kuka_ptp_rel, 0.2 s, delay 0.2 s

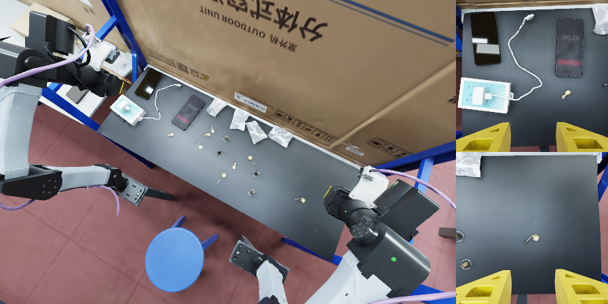R joints -13 77 97 -82 -6 -11, 280 -357 312, 47 0 -88, 0 -100 0, 25. L joints 12 77 99 -83 7 12, 275 350 322, 49 -2 -87, -3 -100 0, 26. Camera 108 -114 847, 25 12 -96, 47 -88 1

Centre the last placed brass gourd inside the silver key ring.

R: GRIP(25.9)
L: GRIP(26.6)
